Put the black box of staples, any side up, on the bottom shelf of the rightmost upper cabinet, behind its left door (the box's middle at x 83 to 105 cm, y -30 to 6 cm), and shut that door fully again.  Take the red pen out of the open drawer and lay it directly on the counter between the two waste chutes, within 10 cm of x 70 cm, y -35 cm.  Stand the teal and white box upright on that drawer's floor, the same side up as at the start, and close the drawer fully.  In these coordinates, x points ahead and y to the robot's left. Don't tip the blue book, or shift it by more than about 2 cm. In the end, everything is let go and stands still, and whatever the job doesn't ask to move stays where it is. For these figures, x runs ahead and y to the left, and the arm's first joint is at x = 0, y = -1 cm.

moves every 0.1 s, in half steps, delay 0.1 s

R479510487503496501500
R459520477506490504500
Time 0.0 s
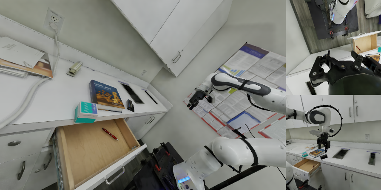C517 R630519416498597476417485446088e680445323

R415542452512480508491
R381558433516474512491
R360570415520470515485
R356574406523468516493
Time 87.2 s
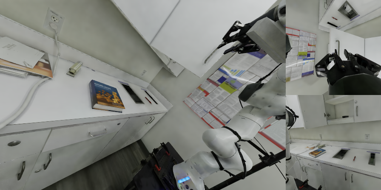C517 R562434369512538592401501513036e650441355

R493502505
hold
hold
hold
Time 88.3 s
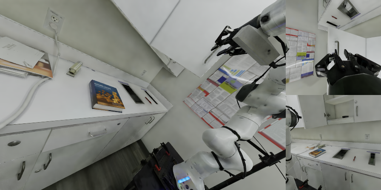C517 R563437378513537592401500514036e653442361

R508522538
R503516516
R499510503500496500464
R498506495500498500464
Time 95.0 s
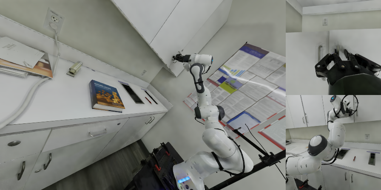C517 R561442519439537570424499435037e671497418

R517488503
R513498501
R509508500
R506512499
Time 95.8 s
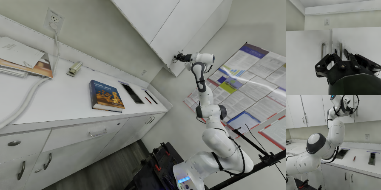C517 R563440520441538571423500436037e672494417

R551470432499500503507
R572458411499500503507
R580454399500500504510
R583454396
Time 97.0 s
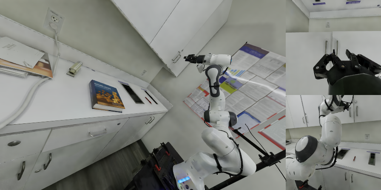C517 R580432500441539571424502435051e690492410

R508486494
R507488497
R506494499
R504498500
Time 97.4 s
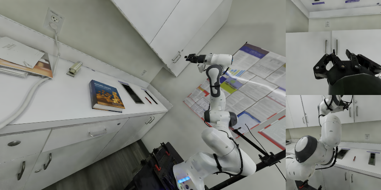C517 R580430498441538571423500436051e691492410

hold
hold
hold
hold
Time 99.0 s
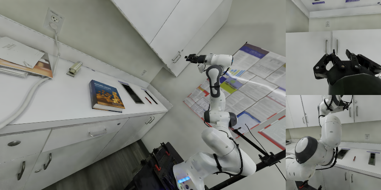C517 R581430498441538571423500436051e691493410

hold
hold
hold
hold
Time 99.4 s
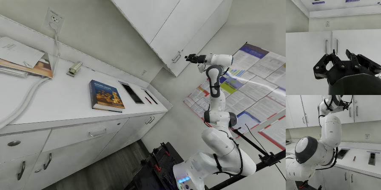C517 R581430498441538571423500436051e691493410

done
